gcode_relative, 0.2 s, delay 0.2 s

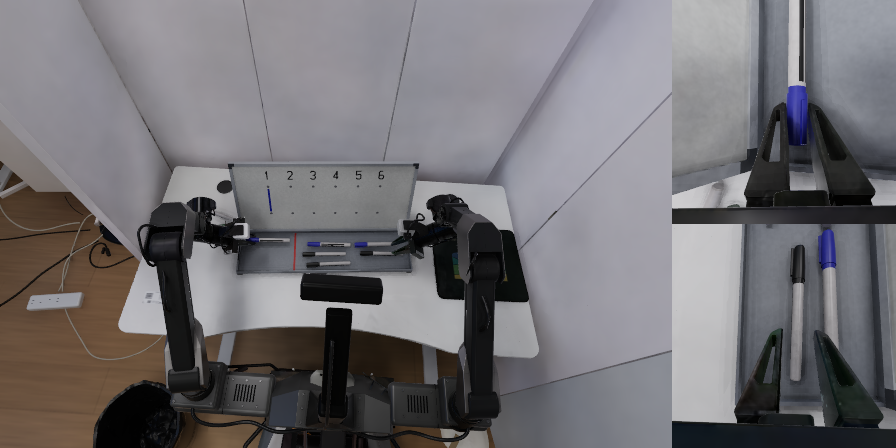R 416 -161 63, -6 71 -70, 100 8 0, 24. L 415 287 37, 29 -67 -68, -95 -11 -29, 15. Camera -109 5 1059, 51 2 -86, 8 -100 3

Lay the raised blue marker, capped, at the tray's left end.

T1 G91 G1 X0.0 Y0.0 Z0.0 A0.0 B0.0 C0.0 S24.6
T2 G91 G1 X0.3 Y0.6 Z0.7 A0.0 B0.0 C0.0 S0.0
